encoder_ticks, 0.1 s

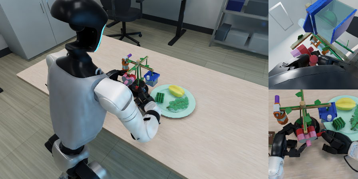R joints -33 -27 23 17 72 30 1, 283 -6 99, 30 79 54, 72 19 -67, 12, tips -32 76 131, -33 94 124, -59 42 53. L joints -10 27 -20 -17 -22 11 24, 262 58 124, 28 -96 9, 96 28 0, 38, tips 26 61 119, 27 107 122, 54 44 49. Camera -220 -413 694, 55 48 -68, 66 -75 0
1673,1743,2314,2245,2872,2393,2056,12,-32,76,131,-33,94,124,-59,42,53,1934,2351,1819,1860,1794,2179,2321,38,26,61,119,27,107,122,54,44,49

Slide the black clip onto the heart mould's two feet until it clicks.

1678,1758,2329,2231,2868,2394,2044,0,-32,76,131,-33,95,124,-59,42,53,1932,2352,1814,1862,1793,2176,2315,0,26,61,119,28,107,122,54,44,49
